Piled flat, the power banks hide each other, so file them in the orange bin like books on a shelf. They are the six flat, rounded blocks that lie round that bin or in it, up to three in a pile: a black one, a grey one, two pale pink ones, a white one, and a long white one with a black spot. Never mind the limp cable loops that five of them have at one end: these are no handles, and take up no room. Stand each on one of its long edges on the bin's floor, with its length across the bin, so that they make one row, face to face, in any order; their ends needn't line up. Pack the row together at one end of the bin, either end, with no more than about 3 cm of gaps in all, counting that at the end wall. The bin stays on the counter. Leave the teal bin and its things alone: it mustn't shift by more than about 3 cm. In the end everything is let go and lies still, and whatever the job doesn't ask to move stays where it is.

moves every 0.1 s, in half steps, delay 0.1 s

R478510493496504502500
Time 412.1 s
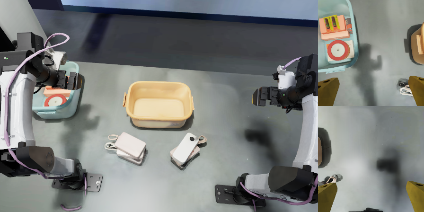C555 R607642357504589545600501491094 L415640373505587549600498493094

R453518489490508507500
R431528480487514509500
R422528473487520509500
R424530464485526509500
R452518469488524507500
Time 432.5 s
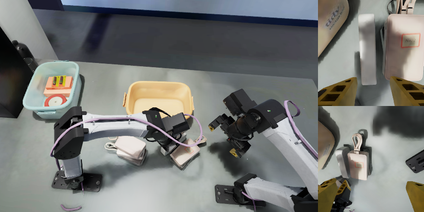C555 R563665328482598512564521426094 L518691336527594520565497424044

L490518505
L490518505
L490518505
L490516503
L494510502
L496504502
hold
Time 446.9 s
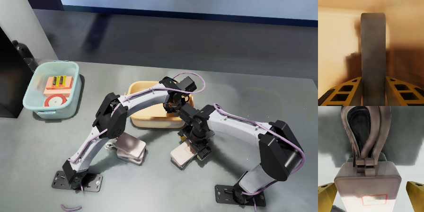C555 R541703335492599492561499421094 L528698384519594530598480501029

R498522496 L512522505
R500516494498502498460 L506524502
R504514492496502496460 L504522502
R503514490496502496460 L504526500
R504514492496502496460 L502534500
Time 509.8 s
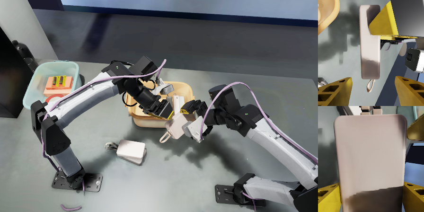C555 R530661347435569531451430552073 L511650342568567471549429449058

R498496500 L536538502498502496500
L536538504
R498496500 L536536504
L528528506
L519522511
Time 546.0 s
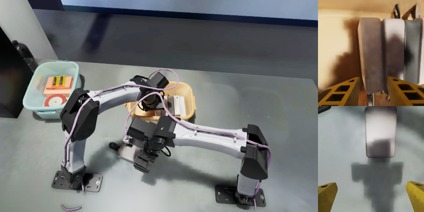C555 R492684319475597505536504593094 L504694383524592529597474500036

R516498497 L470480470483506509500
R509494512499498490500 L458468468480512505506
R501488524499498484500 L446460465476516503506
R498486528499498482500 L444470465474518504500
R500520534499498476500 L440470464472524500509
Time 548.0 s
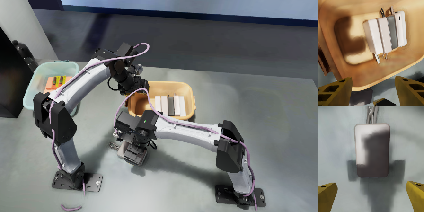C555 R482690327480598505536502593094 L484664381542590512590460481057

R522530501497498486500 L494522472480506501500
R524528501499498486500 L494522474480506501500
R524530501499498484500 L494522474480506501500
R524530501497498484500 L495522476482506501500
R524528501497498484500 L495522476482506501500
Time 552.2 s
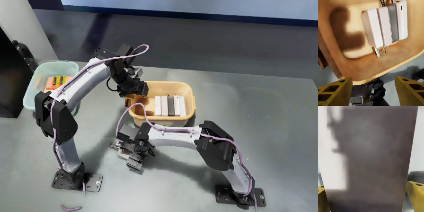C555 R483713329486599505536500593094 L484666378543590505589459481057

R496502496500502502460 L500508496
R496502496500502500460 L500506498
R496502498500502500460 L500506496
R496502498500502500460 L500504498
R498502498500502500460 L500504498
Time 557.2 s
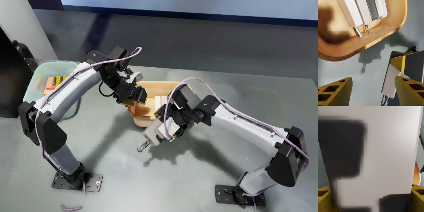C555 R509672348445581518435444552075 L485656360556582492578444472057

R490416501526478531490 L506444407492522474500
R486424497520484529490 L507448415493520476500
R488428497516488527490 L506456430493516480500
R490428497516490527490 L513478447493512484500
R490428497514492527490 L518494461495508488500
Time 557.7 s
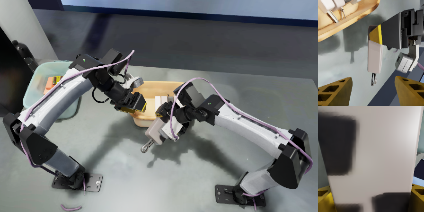C555 R509670349442579519432440543075 L487647346565574482566434465057

R490428497514492527490 L520502471498506492500
R490428497514492527490 L521500481500502492500
R490428497514492527490 L519494487500500492500
R490428497514494527490 L515492487500498492500
R490428497514494527490 L515492489502498492500
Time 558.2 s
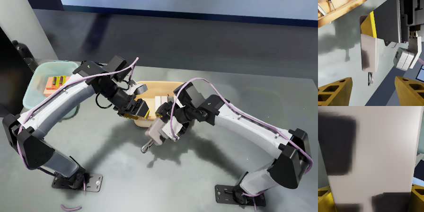C555 R509670349441579518432440542075 L490650341565572478563431464057

R492428496514494525490 L515494487502500492500
R492426496514494525490 L513492489502500492500
R492426498514494527490 L510488493500498492500
R490426497514494527490 L506486496500498494500
R492426496514494525490 L502484496500498494500
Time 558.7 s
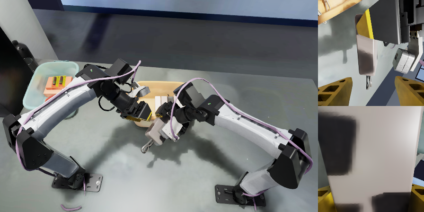C555 R509670349441579518432440542075 L492652340567571477562430464058

R492426496514494525490 L502484494
R490426497514494527490 L502484494
R492426496514494525490 L502484494
R492426496514494525490 L500484494
R492426496514494525490 L500486494
R492426496514494527490 L500486494
R492426496514494527490 L502490496
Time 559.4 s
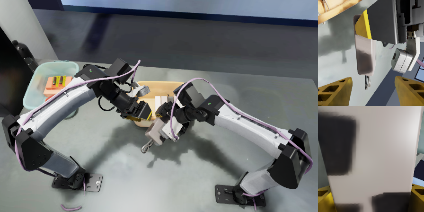C555 R509670349441579519432440542075 L492651340567570477561430464058

R492432498512494525490 L502492496
R492446500509494519490 L502492496
R494452500509496517490 L500492496
R494452500509496517490 L500492496
R494452500509496517490 L500492496
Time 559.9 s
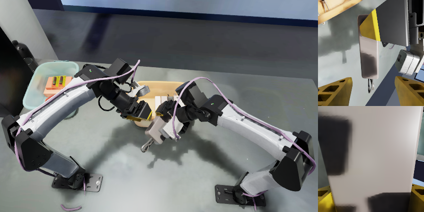C555 R509667349438576519434436541075 L492651340568570478561430464058

R494452500509496517490 L500492496
R494452500509496517490 L500492496
R492452500509496517490 L500492496
R494456500509496515490 L500494498
R494466498507496512490
R494476500505496510490
R496480500504498508490
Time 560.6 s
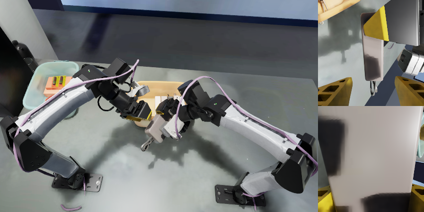C555 R508664348435573520437433539075 L492650340568569478560429464058

R496480502504498508490
R496482502504498506490
R496482502504498506490
R496482502504500506490 L508506496
R496482500504500506490 L515514491498498496500
R496482502504500506490 L527526482498496494500
R496482502504500506490 L533536480496494492500
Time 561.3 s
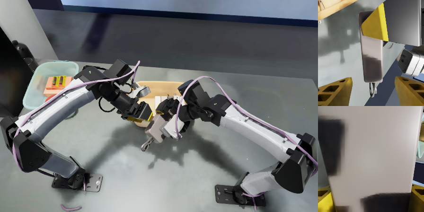C555 R508664348434573520437433538075 L493651338569569477560428465058

R496482502504500506490 L535528488498494492500
R496482502504500506490 L534520500502494494500
R496482502504500506490 L525508511504494494500
R498482500504500506490 L515504511504496496500
R498484500502500506490 L507504512504496500460
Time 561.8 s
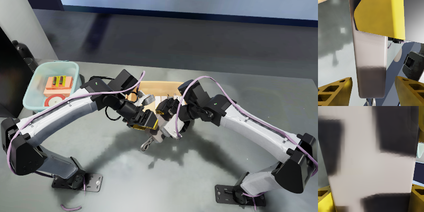C555 R508663349434572520437432538075 L498656334571566476558425467058

R498488500 L504504508504498500460
R498494500 L502506508502498502461
R498496500 L502506508502498502467
R498496500 L502506508502498502467
R498494500 L502506508502498502467
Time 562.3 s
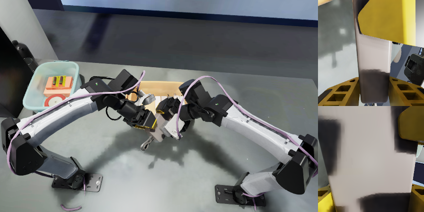C555 R508662349433571521438431537075 L499655335572566476558425467034

R498496500 L502506508
R498496500 L502506508
R498496500 L502506506
R498496500 L500506506
R498496500 L500506506
R498496500 L502506506
R498496500500500502520 L502506506
R498496500500500502520 L500506506
R498496500498500502518 L500506506
R504512500496500494500 L502496502
R518498497496500494500 L502496502
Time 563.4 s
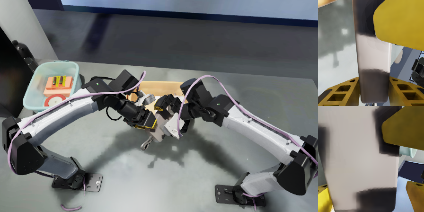C555 R507660349431569522440428536094 L498657335571567477560426468034

R530484492496500492500 L502496502
R553470485498500492500 L501492512502498502490
R571460478497500490500 L499486522502496508490
R573462474497500490500 L498482526503494510490
R582482467493498484500 L496470538505492514490
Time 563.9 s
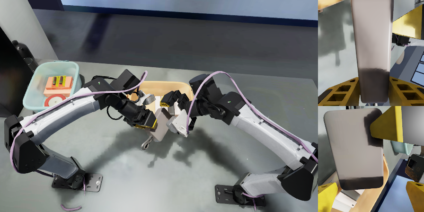C555 R513650348428565524444425535094 L498658337568570478564429470034

R590518461487498477500 L495456550509490513490
R598538460482498473500 L494450560511488515490
R572546464482498473500 L488458571511482521490
R544552469480496475500 L482466575512480529490
R523558477480496475500 L479474579512476535490
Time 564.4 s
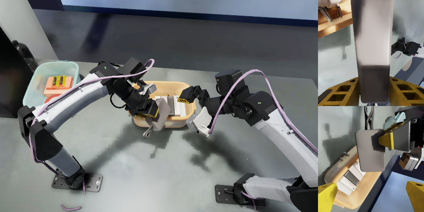C555 R527642345427563527445423533094 L498655348558580485576440474034

R517558485480498475500 L475480584512474537490
R515554487483498477500 L469490582514470537490
R515552491483498477500 L465496582514468537490
R513552491483500477500 L463510584518466535490
R513552491483500477500 L465518586520466533490
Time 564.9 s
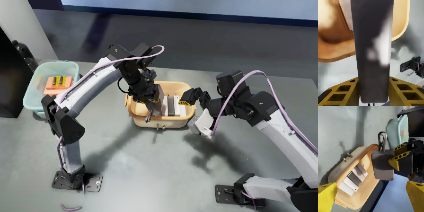C555 R527642343428565525444424533094 L497655364539592499591461484034

R513554491483500477500 L467534580520468531490
R516554493483500477500 L472540574518472529490
R514552495483500477500 L478532563515478523490
R514552493483500479500 L485528551515484515490
R514552493483500479500 L488522539514488507490
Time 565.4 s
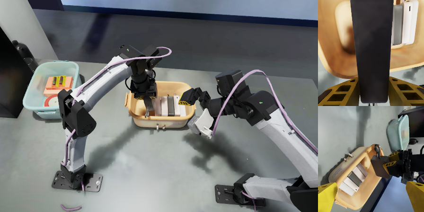C555 R528642343428565524443425533094 L493665375519598508598481496034

R513552491483500479500 L490518531514490503490
R513552491483500479500 L489516525512492501490
R514554493483500479500 L489504523514494499490
R513552491483500479500 L491494523514494499490
R513554491483500479500 L489488521514494497490
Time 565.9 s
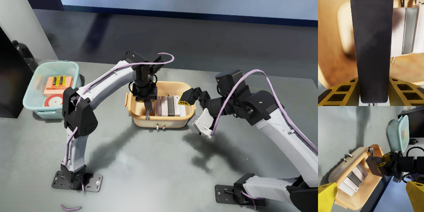C555 R527642343428565524443425533094 L493674378515598509599485498034

R514554493483500479500 L489484519514494497490
R514552493483500479500 L487488517514494499490
R514554493483500477500 L487484515514494499490
R514554493483502477500 L487474517514496497490
R514552493485502479500 L487466515514496497490
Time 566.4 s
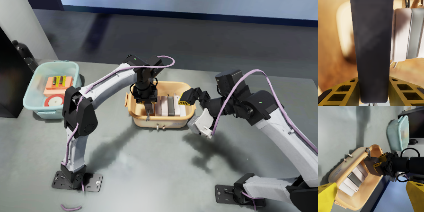C555 R527642343428565524443425533094 L493679379514599510599486499034

R516552493485502479500 L487462513514496497490
R516552495485502479500 L487462513514496497490
R516552493485502479500 L487464511514496497490
R516552493485502479500 L487464511512496497490
R516552493485502479500 L485464511512496497490
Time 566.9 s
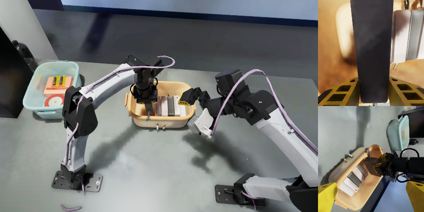C555 R527643343428565524443425533094 L494679380515598510599485499034

R516552493485502479500 L485462509512496497490
R516552493485502479500 L485462509512496499490
R516552493485502479500 L485462509512496499490
R516550495485502479500 L485462509512496497490
R514542495487502483500 L487462509512496497490
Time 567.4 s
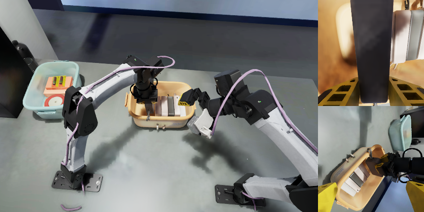C555 R528645343430568522441427535094 L494679380514598510599485499034

R512528493491502487500 L487462509512496497490
R510518491494500492500 L487462509512496497490
R508516494496500492500 L485462509512496497490
R508514494496500494500 L487462509512496497490
R508514494496500494500 L487466509510496499490
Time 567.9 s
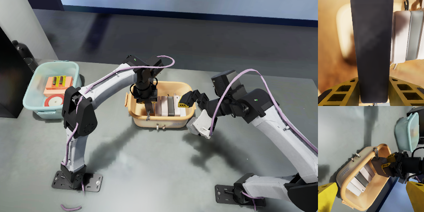C555 R529647343433571521438431537094 L493678380515598511599485499034

R508514494496500494500 L488474509508498500490
R506514492494500494500 L488476509508498500490
R506514492494500494500 L490476507508498500490
R506514494494500494500 L490478507508498500490
R508514494494500494500 L490478507508498500490
R506514494496500494500 L490478507508498500490
R506514492496500494500 L490478507508498500490
R506514494496500494500 L490478507508498500490
R506514494496500494500 L490478507506498500490
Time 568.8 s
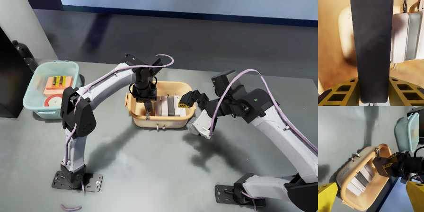C555 R529647343433571521438431537094 L493677380515598513599485500034

R506512494496500494500 L492484506
R506514494494500494500 L496492504
R506514494496500494500 L498496502
R506512494496500494500 L500496502
R506514494496500494500 L500494502
R506512494496500494500 L496508506
R506512494496500494500 L495522512
R506512494496500494500 L491550521
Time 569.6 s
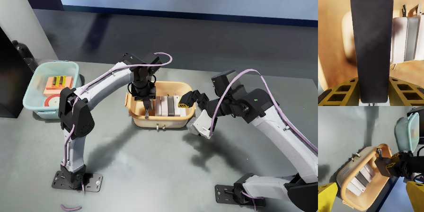C555 R529647343433571521438431537094 L492675381515598515599485500034

R506512494496500494500 L491572525502500500490
R506512494496500494500 L497584520
R506512494496500494500 L505584518506504498490
R504510496 L515568517508506496490
R502508496 L521554517510506493490
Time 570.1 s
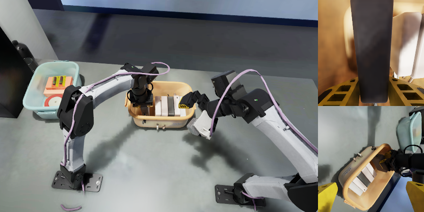C555 R529648343434573520437432538094 L488691382512598513599488503034

R500506498 L529534518510506493490
R500504498 L537524514506504496490
L541516510504504498490
R498504498 L543518507
L547518507
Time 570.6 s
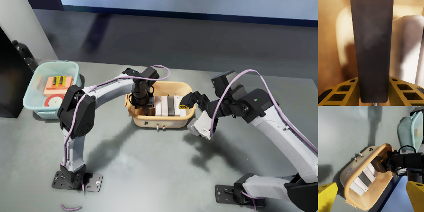C555 R530648343435573520437433538094 L491695384515598516599485502034

L547518507
L534518506
L522520505
L514526503
L510532503
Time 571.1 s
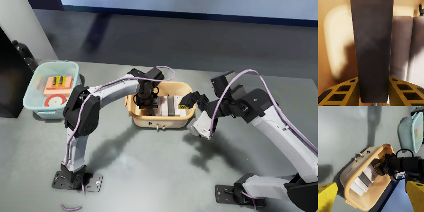C555 R529649343435573520436433538094 L495695384515597517599485501034

L506540504
L502546504
L502540500498502500514
L502526500498504500508
L500512500498504500506
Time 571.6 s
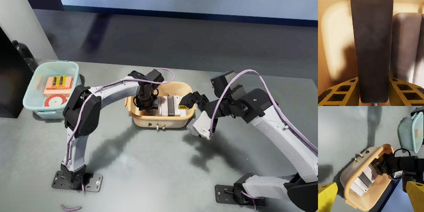C555 R529649343435573520436433538094 L495698384515597518599485501039

L498510496
L491506490492504502500
L487502487492504504500
L487494485490504505500
L489488483490504505500
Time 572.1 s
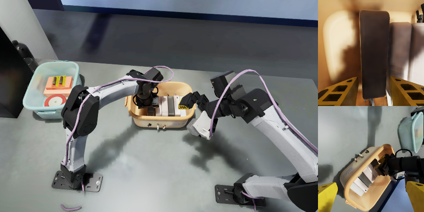C555 R529649343435573520436433538094 L495696386517596521598482501041

L489478483490504505500
L489472481488504507500
L482450473488504507507
L478432465488504507507
L467420454488504507515
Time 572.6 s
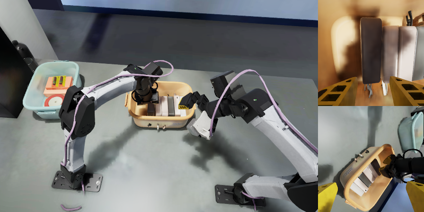C555 R529649343435573520436433538094 L495686385518596522598481501045

L461414448486504507512
L456418442485504509518
L456424442483504511512
L465462452481504513506
L476496461481504513500
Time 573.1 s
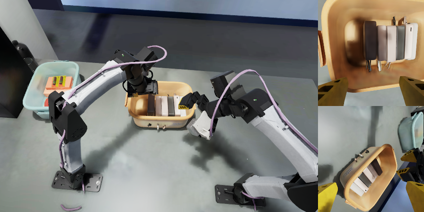C555 R529649343435573520436433538094 L490663380520595524598479501069

L482526469481504513500
L489532479483504511500
L493530482485504509500
L495530484485504509500
L495530486487504509500
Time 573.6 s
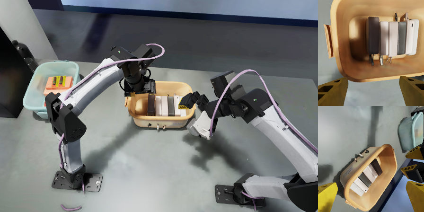C555 R529649343435573520436433538094 L488661378518596522598481501069

L497528486486504507500
L497528488486504507500
L497528488486504507500
L497528488486504507500
L497528488486504507500
L497528488486504507500
L499526490488504507500
L502526492490504507500
L502522496492502504500
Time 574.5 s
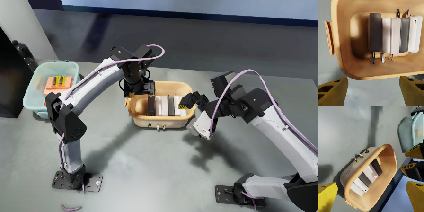C555 R529649343435573520436433538094 L487662376517597519598483501069

L504516498494502502500
L504516498
L504516500
L504516500
L502516500
L502516500
L502516500
L502516500
L502516500
L502514500
L502514500
L502514500
L502512500
L502512500
L502512500
L502512500
L502512500
L502512500
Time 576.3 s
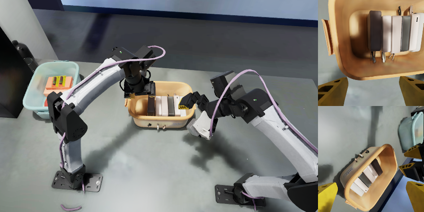C555 R529649343435573520436433538094 L487663376517597518599483500069

L500508500
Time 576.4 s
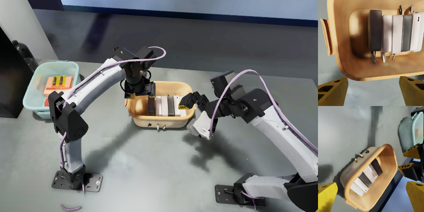C555 R529649343435573520436433538094 L487664376516597517599484500069

done
